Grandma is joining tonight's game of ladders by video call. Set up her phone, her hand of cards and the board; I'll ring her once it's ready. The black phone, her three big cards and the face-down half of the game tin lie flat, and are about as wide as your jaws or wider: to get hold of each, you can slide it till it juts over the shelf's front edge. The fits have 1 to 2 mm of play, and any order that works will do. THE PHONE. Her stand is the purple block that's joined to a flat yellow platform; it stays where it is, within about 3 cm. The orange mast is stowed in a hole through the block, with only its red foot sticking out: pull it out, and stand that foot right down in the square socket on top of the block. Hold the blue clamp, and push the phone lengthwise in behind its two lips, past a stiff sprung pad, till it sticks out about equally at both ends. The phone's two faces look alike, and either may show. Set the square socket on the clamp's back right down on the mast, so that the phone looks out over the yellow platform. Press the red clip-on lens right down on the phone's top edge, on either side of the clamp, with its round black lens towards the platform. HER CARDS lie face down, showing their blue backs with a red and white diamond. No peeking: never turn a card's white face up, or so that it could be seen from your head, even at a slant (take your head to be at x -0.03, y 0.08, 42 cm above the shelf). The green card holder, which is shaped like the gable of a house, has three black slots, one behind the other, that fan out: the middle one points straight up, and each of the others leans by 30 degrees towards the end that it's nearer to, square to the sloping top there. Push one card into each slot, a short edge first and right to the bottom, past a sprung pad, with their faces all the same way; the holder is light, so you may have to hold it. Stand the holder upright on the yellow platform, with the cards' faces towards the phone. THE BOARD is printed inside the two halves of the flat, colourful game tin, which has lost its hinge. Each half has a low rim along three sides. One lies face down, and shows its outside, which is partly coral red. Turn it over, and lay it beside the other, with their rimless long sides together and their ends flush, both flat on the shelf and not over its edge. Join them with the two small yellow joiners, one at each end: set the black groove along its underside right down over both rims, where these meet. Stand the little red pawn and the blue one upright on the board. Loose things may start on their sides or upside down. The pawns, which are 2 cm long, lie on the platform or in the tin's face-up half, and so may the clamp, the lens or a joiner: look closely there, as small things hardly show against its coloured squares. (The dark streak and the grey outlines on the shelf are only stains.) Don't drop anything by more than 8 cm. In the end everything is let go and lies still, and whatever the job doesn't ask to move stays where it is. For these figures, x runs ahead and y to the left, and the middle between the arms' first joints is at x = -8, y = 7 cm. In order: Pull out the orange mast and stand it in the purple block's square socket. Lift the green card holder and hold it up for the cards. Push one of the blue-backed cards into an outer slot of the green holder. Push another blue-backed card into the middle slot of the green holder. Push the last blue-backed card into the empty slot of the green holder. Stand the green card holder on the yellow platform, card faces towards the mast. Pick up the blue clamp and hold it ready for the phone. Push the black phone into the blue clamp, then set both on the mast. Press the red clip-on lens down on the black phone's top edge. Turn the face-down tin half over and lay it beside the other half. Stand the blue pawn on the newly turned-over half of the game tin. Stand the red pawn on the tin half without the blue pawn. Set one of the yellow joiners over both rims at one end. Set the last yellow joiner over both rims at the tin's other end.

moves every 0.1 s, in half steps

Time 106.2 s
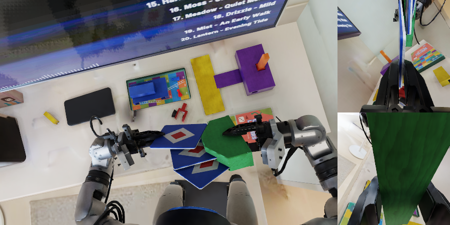C578 R514672261402513486481438576035e575664226 L480685265597481516524562426005e435683219

R492500492
R493500494
R495500493
R496500495 L500502500500504500496
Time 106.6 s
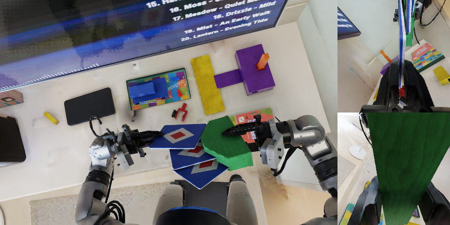C578 R514672260402512486482438576035e574664226 L479685265597481516524563426005e435683219

R496500495 L494504500501506502496
R496500495 L494504500
R498500496 L492506501502506499496
L490508502502506499496
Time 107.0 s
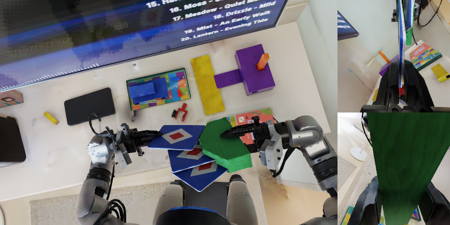C578 R513672260402511484481438576035e574665226 L478686266598482512521564426005e436683221

L491506504
L494504500
hold
hold
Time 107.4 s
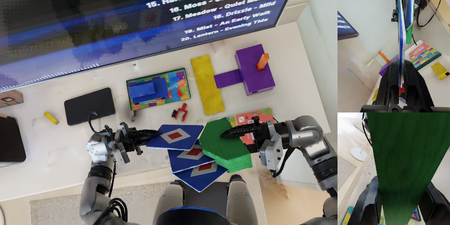C578 R513672259402511484481438576035e574665226 L477686266598481511521564426005e437684222

hold
L501502497
L500502496502498499496
L504502494
L507500495
L512498497
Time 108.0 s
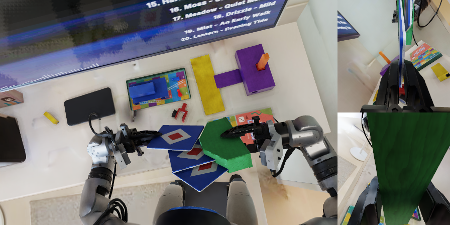C578 R513672260402511485481438576035e574665226 L478686265597480512522564427005e437684222

L514496498
L514498496
L516498496
L520496496
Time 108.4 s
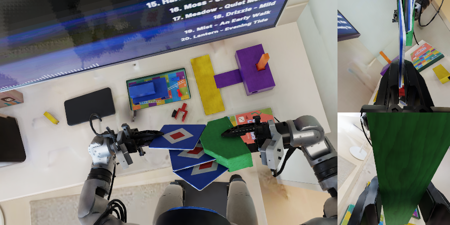C578 R514672260402512486481438576035e574665226 L479685266597481514523564427005e436684221

L520496496
R496500495 L524494494
R493500494 L500500500500500500496
R493500494 L500500500
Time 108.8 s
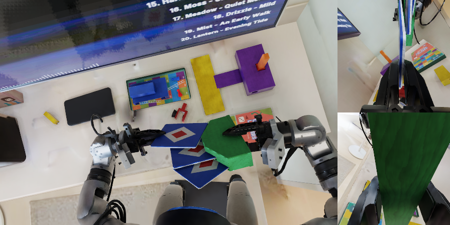C578 R514672261402513486481437576035e575664226 L480685266597482515523563426005e436683220

R492502492
R494498496
R496498495 L504498500
R496498495 L498500501
R496498495 L494504502502504499496
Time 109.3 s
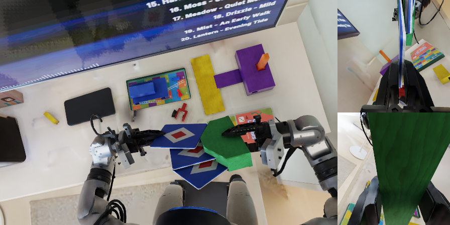C578 R514673260402512486481438576035e574665226 L480686266597482514523564426005e436684221

R496498495 L492504501503504497496
L488506503503506497496
L486508504501506497496
L489506505
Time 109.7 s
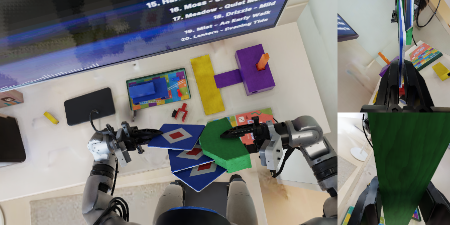C578 R513672259402511484480438576035e574665226 L478686267598481510520565427005e438684223

L493506503
L499506498
L502506499
L501506497
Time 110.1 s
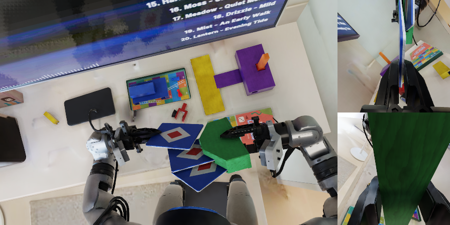C578 R513672259402511484481438576035e574665226 L477686267598480510520565427005e438684224

L501506497
L501506497
L501506497
L501506497
L501506493498498496496
L502504488
L504502490
L509506490
L514508492494500500496
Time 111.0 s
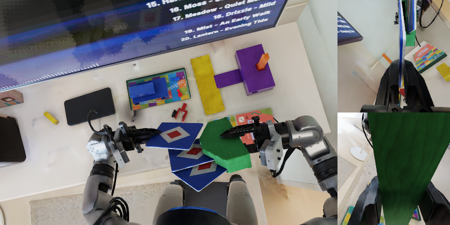C578 R513672259402512485481438576035e574665226 L477685267597478511523567429005e438685223

L516508491494502500496
L518508490494502502496
L516506491494502502496e490492498
L518504492494502502496e490492498
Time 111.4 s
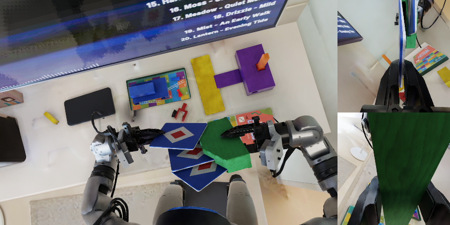C578 R513672260402512485481438576035e574665226 L480684266597477512525566429005e438684222

L516506491495504504496
L515504494
L517502493498504505496
L517500493500504504496
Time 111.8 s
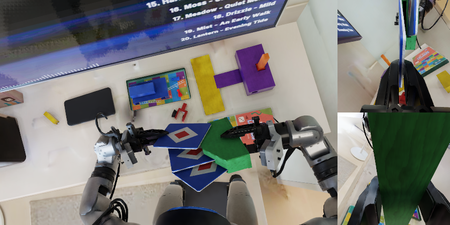C578 R513672259402512484480438576035e574665226 L482684266596476513526563427005e437684222

L517498493500504506496
L517496493502504506496
L517496493503506507496
L516494496506506508496
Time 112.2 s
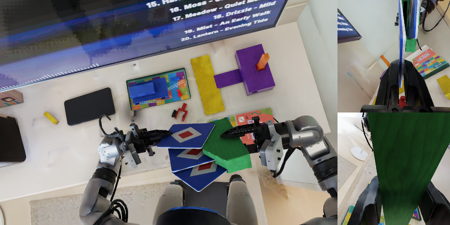C578 R513672259402512484480438576035e574665226 L485684266596475514527561426005e437684221

L517494495506506508496
L517494493506506508496
L517492493506506508496
L517492493506504508496
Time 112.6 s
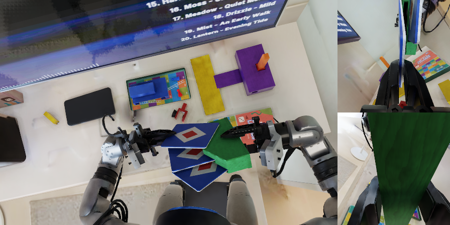C578 R513672259402512484480438576035e574665226 L487683266596475514527561425005e437684221

L515494494506504508496
L515494494506506508496
L517494493506506508496
L517494493506506508496
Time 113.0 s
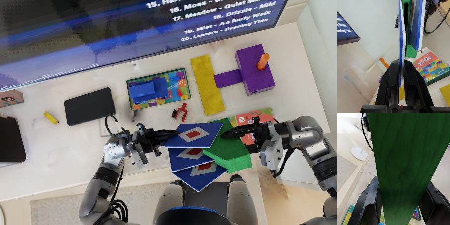C578 R513672259402512484480438576035e574665226 L489682266596475515527560425005e437684221

L512496493508506509496
L506498493508506508496
L504500494508506508496
L504500494506506508496
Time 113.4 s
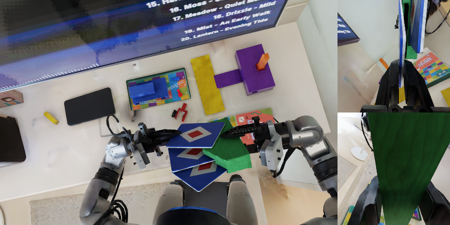C578 R514672259402512484480438576035e574665226 L490682266596475515527561426005e437684221

L504500494506506508496
L504500494506504508496
L502500495504504505496
L502500495
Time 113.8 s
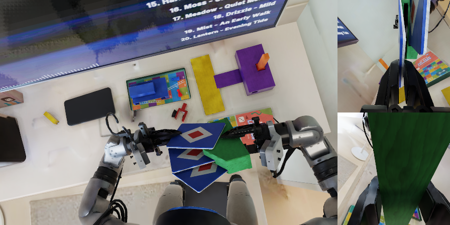C578 R514673259402512484480438576035e574665226 L490681266596477513525563426004e436684221

L502502495
L500502496
L500502496
R501498502 L498498501500502506496
R505498502501502502490 L496494506498500510496
R512492503503502507490 L487490510498502516496
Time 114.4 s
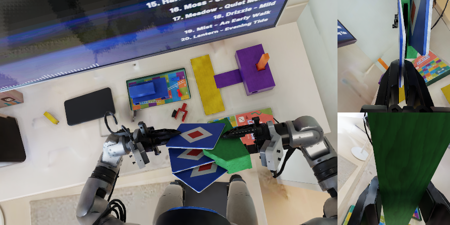C578 R514673259402512484480438575035e574665226 L490681266597481512521564426004e435682221

R521484504505504513490 L478486516500502520496
R526478504507504517490 L469480520503502518496
R526476504508504518490 L465478519503502516496
R517482504505502513490 L475484513501500508496
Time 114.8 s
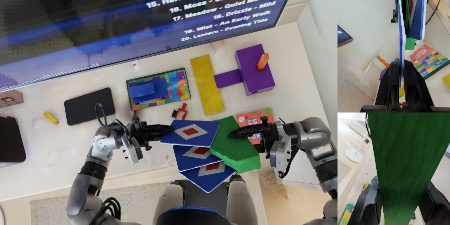C578 R517670260401505486486434574035e575666225 L486678268599493509511567427005e432677223

R515484505505502511490 L475486513500498506496
R514486503505502511490 L477486512502498506496
R515486505505502511490 L476486515502498506496
R510488502503502507490e503492503 L481492510
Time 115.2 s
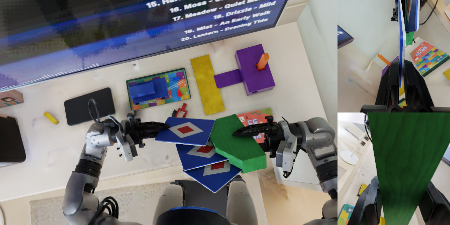C578 R520668261401500488491432573035e574666224 L484677269600497507507569428005e431675224

R505492502e504488505 L482496510
R502504495 L488494507500494496496
R500504496 L491498504500494496496
R500504496 L494498502500494496496
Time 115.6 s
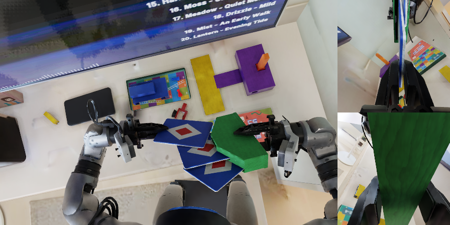C578 R520668261401499489492431572035e575665225 L483678268600498507506569428004e430675224

R501502497 L497500499501494497496
L501500497
hold
L496496502
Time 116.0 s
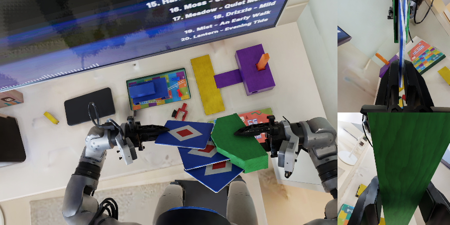C578 R520668260401500488491432572035e575665225 L483679267600497508508569428004e430676223

L495496504
L495496504
L495496504
L495496504
L495496504
L497496503
